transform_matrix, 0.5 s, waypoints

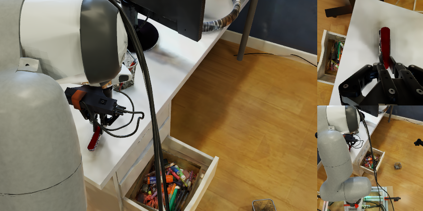R 483 87 34, -26 7 -96, 19 98 2, 19. Camera -94 -152 900, 62 6 -78, 10 -99 0
matrix: -0.946 0.189 -0.265 0.483 0.176 0.982 0.072 0.087 0.273 0.022 -0.962 0.034; gripper: 0.019

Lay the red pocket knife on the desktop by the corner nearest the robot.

matrix: -0.947 0.188 -0.260 0.477 0.172 0.982 0.082 0.090 0.271 0.033 -0.962 0.022; gripper: 0.000
